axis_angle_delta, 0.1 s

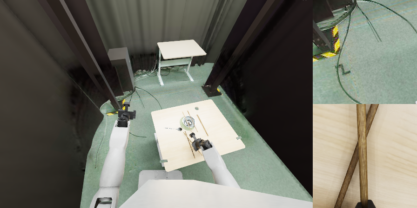R 384 -289 35, 29 13 -95, 51 -86 5, 5. L 590 295 274, 79 10 -61, 0 -99 -15, 89. Base. Camera 159 59 999, 57 0 -82, 0 -100 1

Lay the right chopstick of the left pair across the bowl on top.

right position: -0.5 0.3 -0.3; rotation: -0.08 0.01 1.00 8.0; gripper: 0.0
left position: 0.0 0.0 0.0; gripper: 8.9
base: 0.0 0.0 0.0
